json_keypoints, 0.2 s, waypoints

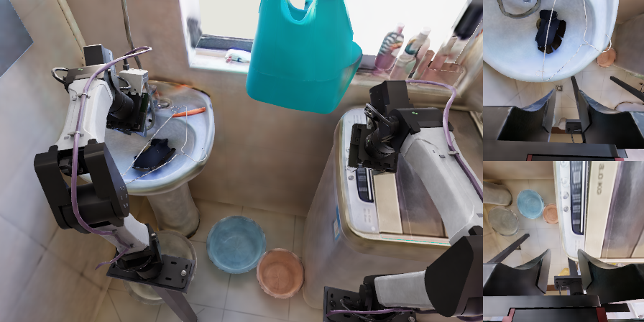R 282 -212 673, 46 -1 -89, -1 -100 1, 49. L 292 379 673, 49 0 -87, 0 -100 0, 40. Camera -200 -7 1288, 58 12 -80, 19 -98 0
{"right": {"points": [226.9, -210.7, 779.8, 282.1, -177.2, 673.0, 281.7, -246.1, 673.4]}, "left": {"points": [233.4, 378.9, 777.8, 292.0, 348.6, 673.1, 291.8, 408.7, 672.9]}}

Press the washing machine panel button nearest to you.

{"done": true}
